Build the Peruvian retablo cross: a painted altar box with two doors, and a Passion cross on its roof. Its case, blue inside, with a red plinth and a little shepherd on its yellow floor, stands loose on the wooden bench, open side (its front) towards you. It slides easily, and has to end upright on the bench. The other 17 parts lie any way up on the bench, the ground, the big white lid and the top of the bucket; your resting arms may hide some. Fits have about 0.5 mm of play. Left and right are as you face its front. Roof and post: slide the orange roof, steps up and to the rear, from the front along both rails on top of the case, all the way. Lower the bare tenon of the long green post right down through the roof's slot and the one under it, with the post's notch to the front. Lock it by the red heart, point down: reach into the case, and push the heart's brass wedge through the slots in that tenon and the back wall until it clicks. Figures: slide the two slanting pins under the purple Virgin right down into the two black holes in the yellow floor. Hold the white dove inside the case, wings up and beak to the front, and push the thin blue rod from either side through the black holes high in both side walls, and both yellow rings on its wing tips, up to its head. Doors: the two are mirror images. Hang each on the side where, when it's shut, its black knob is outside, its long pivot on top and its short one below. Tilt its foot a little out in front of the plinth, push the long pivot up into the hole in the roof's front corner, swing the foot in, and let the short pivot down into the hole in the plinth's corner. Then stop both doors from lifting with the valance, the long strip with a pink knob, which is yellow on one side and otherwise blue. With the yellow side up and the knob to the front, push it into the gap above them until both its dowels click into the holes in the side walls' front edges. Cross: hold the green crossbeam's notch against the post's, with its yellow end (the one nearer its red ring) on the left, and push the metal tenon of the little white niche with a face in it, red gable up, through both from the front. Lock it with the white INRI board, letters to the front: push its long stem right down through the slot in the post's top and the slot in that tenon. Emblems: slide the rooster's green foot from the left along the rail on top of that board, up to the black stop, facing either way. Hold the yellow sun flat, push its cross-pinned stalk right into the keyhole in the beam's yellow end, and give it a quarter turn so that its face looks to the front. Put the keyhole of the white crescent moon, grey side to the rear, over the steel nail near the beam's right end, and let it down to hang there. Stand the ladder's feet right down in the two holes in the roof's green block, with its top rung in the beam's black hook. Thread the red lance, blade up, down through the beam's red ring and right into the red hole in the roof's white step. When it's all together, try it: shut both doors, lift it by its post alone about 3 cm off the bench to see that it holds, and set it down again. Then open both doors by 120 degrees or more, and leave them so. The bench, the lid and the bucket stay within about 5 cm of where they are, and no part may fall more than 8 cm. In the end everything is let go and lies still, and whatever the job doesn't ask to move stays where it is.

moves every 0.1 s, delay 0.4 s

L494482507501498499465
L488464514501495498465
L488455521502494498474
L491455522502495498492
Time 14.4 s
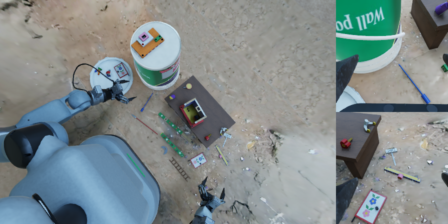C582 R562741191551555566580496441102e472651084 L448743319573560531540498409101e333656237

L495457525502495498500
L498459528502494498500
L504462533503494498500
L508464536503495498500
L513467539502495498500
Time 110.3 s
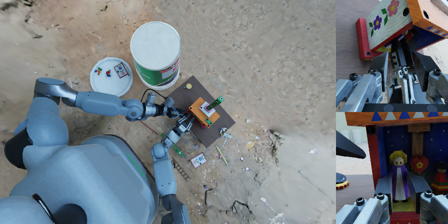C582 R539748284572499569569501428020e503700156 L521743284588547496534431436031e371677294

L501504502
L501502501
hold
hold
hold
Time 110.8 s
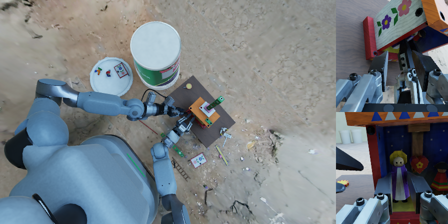C582 R539748284572499569569501428020e503700156 L521746285588548497536430439031e371678293

L501501500500500500540
L500501500500500500540
L500500500500500500540
L500500500500500500540
L500500500500500500529
L500500500500500500515
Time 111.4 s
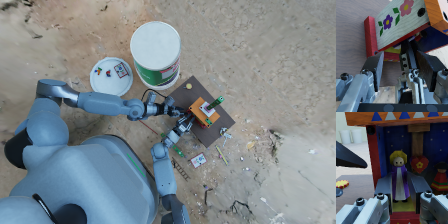C582 R539748284572499569569501428020e503700156 L521746286588548497537430439061e372678293

hold
hold
hold
hold
hold
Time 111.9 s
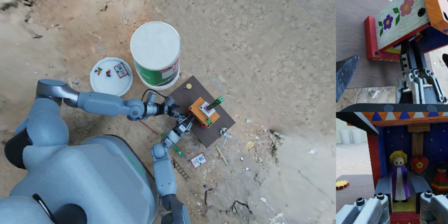C582 R539748284572499569569501428020e502700157 L521746286588548497537430439100e372678293

hold
hold
hold
R501501501500501501490
R501503502499502501490
R501502502
hold
R502500499
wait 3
R502501500
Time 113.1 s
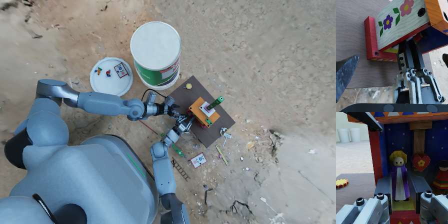C582 R539749285573500569569501427020e502700157 L521746286588548497537430439100e372678293

R502501500
hold
hold
hold
hold
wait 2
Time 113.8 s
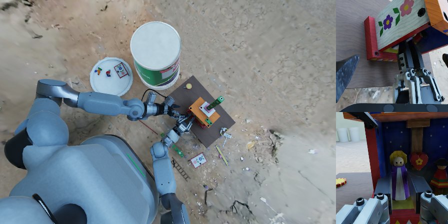C582 R540749284573500568568501427021e502700158 L521746286588548497537430439100e372678293

R500501501
R500502501
R501503501
R501503501
R501503501
R501503501
R501503501500501500490
R501504501
R501504501
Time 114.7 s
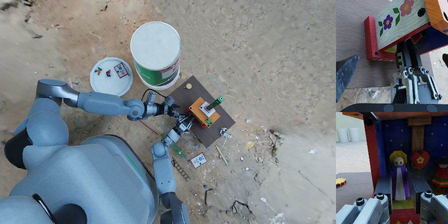C582 R540750285573500568568501427021e501700159 L521746286588548497537430439100e372678293

R501503501
R501503501
R501503501
hold
hold
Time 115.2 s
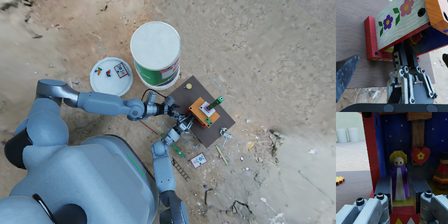C582 R541752285574500568568501426021e501701160 L521746286588548497537430439100e372678293

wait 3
R500503500
R500503500
R500504499
R499504499
R499504499
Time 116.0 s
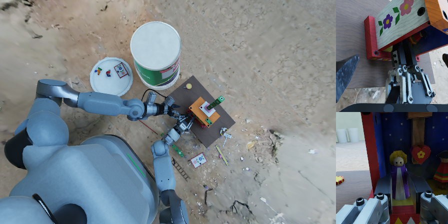C582 R541752286574500567567502426021e501701161 L521746286588548497537430439100e372678293

R500503499
R500503499
R499504499
R499504499
R500503499
R500503499
R500502499499500500514
R500501500500500500506
R493501493
R486501487
R481502480499500501500
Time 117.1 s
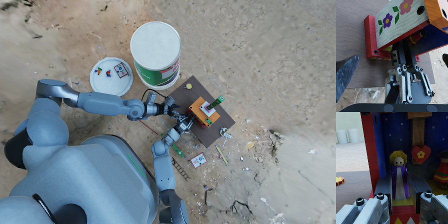C582 R541752286574500568567502426021e500701161 L521746286588548497537430439100e372678293

R480500477499499502500
R484497473500498506500
R488496469500498509500e501493457
R495492467499497513500e506487450
R501490465499497516500
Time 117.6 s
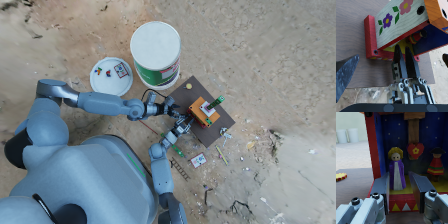C582 R536752279574500568568502426027e500700154 L521746286588548497537430439101e372678293

R503488478500498510500
R501488481500498510500
R503490473499497515500
R504491478499498510500e507481467
R503488480499497510500e506479468
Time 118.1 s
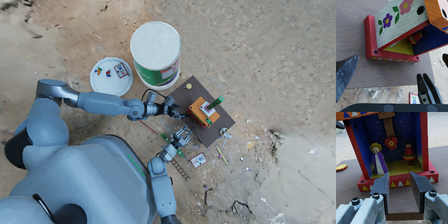C582 R535750264569516570569515429027e504693133 L521746286588548497537430439101e372678293

R504491471498497516500
R507491478498498510500
R503488482499497510500
R504491473497496515500
R511488468495496516500
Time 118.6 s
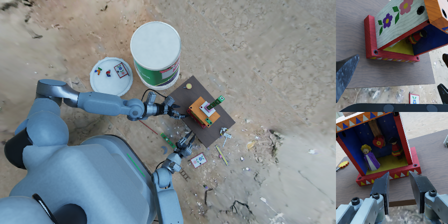C582 R537748250560535572566530431027e511682118 L521746286588548497537430439101e372678293

R509487472495496516500e520451474
R510487475495496515500e517452478
R511490474494497516500
R513492476494497516500
R515492479493497515500
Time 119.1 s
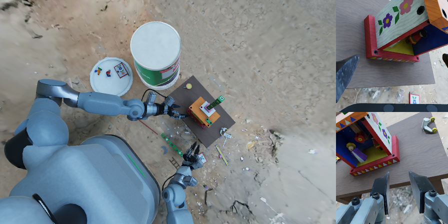C582 R541745237544553572560542432027e523661104 L521746286588548497537430439101e372678293

R518494481492497514500
R519494484492497514500
R522498485491498513500
R525499488490499513500
R527502492489500513500
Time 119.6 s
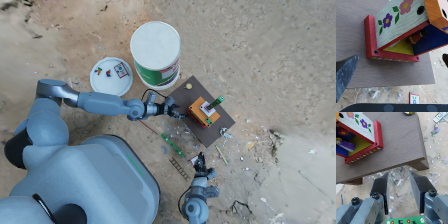C582 R545743225522571566549550429027e530641098 L521746286588548497537430439101e372678293

R530503497489501512500
R530505503488502511500
R531506507487503510500
R531507514488505509500
R532509517487506508500
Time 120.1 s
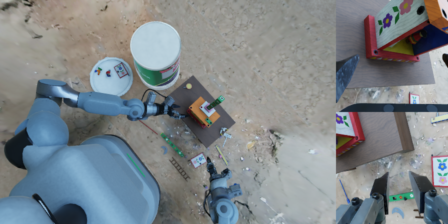C582 R553744218498585552537549421027e534638101 L521746286588548497537430439101e372678293

R529511520486508508500
R529511524487509506500e524517555
R526510526487511504500e522510554
R525510524487513503500
R519507525489514503500
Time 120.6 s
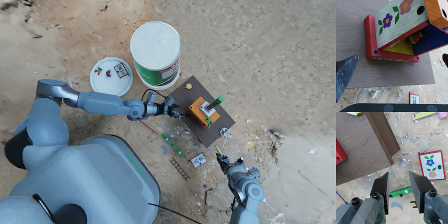C582 R567749224483594528520532407027e542657121 L521746286588548497537430439101e372678293

R517507523489515502500
R513505523490515500500
R510503522491516500500
R508501519492516499500
R507500518493517498500
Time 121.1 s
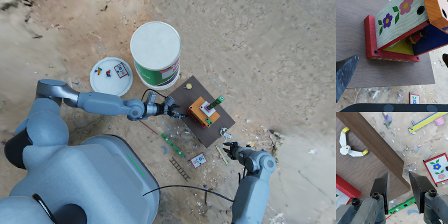C582 R577753236481597514497513401027e549663145 L521746286588548497537430439101e372678293

R504498516494517499500
R502497515495517499500
R502496514496517498500
R500495514497517498500
R499494513497517498500
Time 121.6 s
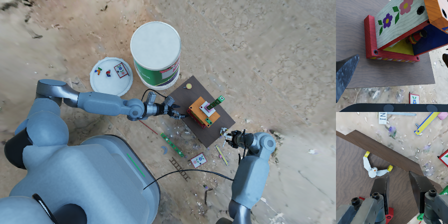C582 R580754248485599504464499407027e550665164 L521746286588548497537430439101e372678293

R498493512498517497500
R499496507499510498500
R497496507500509499500
R497494508500515498500
R494492511500517498500
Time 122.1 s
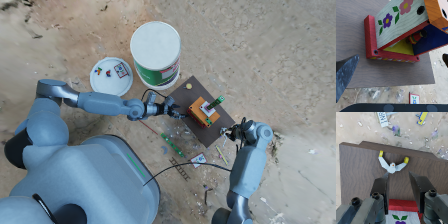C582 R581751255490599503435496424027e549666171 L521746286588548497537430439101e372678293

R493492512501517498500
R495496507501509499500
R498500502
hold
hold
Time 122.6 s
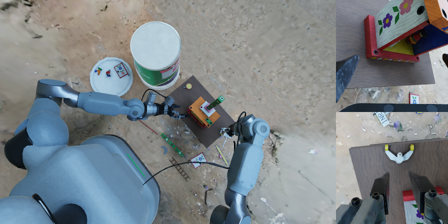C582 R579747260495600505417499445027e548667172 L521746286588548497537430439101e372678293

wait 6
R500512496498500499500
R501521494497500499500
R498519494
R500515496
R500515497499500500500
R499515497
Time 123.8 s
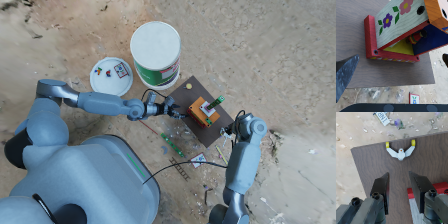C582 R579751260496600504416499445027e547669173 L521746286588548497537430439101e372678293

R499512498
R500510499
R499508499
R499507499
R499507500
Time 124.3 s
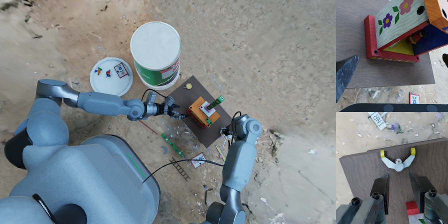C582 R579758259496600503416498446027e545671174 L521746286588548497537430439101e372678293

R500508500
R500506500
R499502499
R499500500
hold
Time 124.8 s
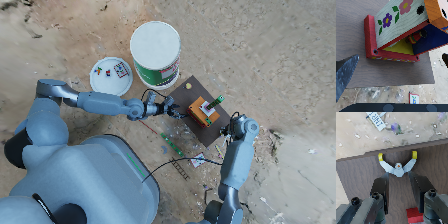C582 R579762259496600503416498445027e545672175 L521746286588548497537430439101e372678293

hold
R500499501499500500473
R500499501499500501473
R500499500500500500484
R500499499500500500489
R500500500500500500489
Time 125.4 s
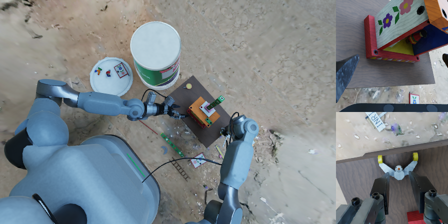C582 R579763259496600502416498446021e544672175 L521746286588548497537430439101e372678293

R500500500500501500489
hold
hold
hold
R500497500 L487507500500499505460
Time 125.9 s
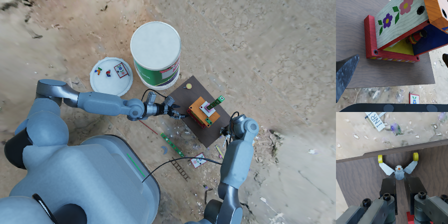C582 R579763259496600502416497446012e544672176 L521746286588548497537430439101e371678293

R500495500 L474515501501498510460
R500494500 L470515501501499510461
R501492500 L471515500501499510480
R501490500 L468517501501498511491
R502490500 L471514500501498510500
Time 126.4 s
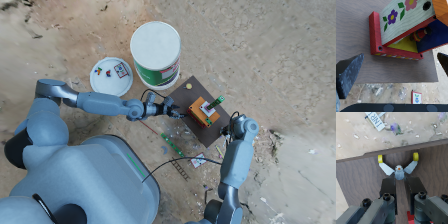C582 R579762259496600502416497446012e544672176 L518749286585553499541432439081e370677293

R501490500 L470515500501498510500
R501490500 L469516500501498510500
R501491500 L469516499501498510500
R502490500 L469516499501499510500e491496496
R502488499 L468517499501499511500e492497495
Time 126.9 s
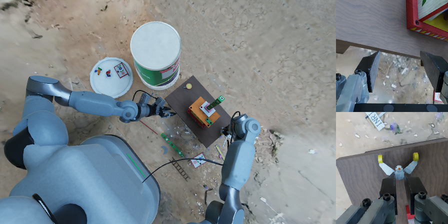C582 R579759259495600502416497446012e545671175 L503757287574568503555442440052e365672294

R502487500 L471515502501497510500
R501492500 L472514502501498510500
R501497500 L469516502501498511500
Re504494499 L470515502501498510500
Re505494499 L469516499501498510500
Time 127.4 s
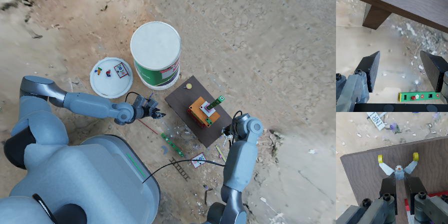C582 R579754259495600502416497446012e547669174 L485766287558581508569457442052e361670294

R503499498 L467517500501498511500
L469517499500499510500
L469517501501498510500
L467518502501498511500
L471517499501498510500
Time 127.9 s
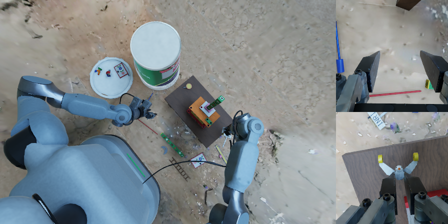C582 R579753259495600502416497446012e548668174 L470774288541590512578472444052e360669293

L482510500501499506500e499505493
L485508499500499505500
L484508502500499506500
L486508502500499505500
L489507502501499504500
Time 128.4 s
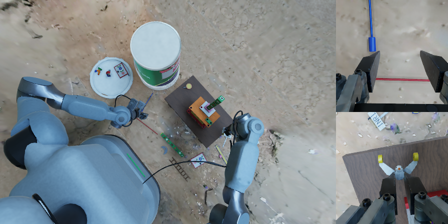C582 R579753259496600502416497446012e548668173 L456781288526596514583485446052e360670292

L491505501501499503500
L492504499500500502500
L492504500500500502500
L492505500500499503500
L491505500500499503500
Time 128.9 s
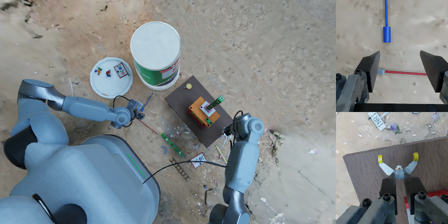C582 R579753259496600502416497446012e548668173 L450784289519597515584492447052e359671290

L494504500500500502500
L495502500
L497501500
hold
hold
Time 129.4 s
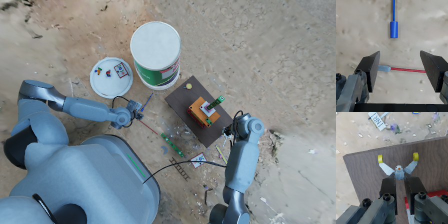C582 R579753259496600502416497446012e548668173 L447786290515598516585495448052e360672290

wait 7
L503510506500500500475
L505518511500500500475
L506518511500500500483
L504510506500500500495
L504508504
L505510503
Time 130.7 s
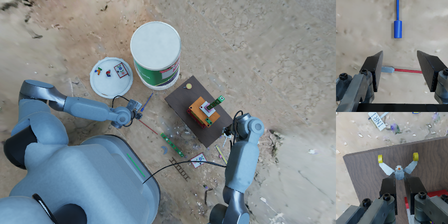C582 R579753259496600502416497446012e548668173 L447790292514598515585496448031e361672290

L505510503
L504508502
L504506501
L503506500
L504506500
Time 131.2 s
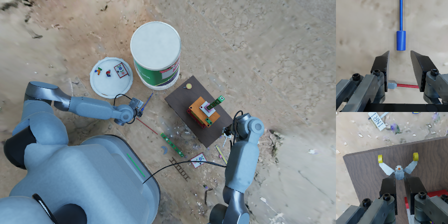C582 R579753259496600502416497446012e548668173 L448795294514598515585497448027e363675289

L504507500
L504506500
L503503499
L503501499
L503500498
